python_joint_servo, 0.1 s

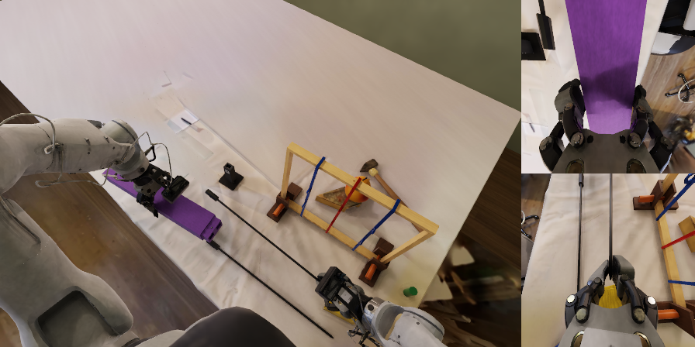R joints 36 -54 -54 -106 -14 -25 -9, 376 -14 84, 0 81 -58, 100 4 7, 5. L joints -88 -50 131 -108 54 -39 35, 255 455 108, 5 -34 -94, -99 -17 1, 82. Camera 177 17 868, 38 33 -86, 66 -75 0
right.servo_j([0.629, -0.949, -0.951, -1.853, -0.237, -0.445, -0.164])
right.gripper.move(0.005)
left.servo_j([-1.539, -0.865, 2.281, -1.892, 0.947, -0.674, 0.602])
left.gripper.move(0.082)

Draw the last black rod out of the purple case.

right.servo_j([0.555, -1.030, -0.899, -1.783, -0.241, -0.498, -0.158])
right.gripper.move(0.000)
left.gripper.move(0.042)
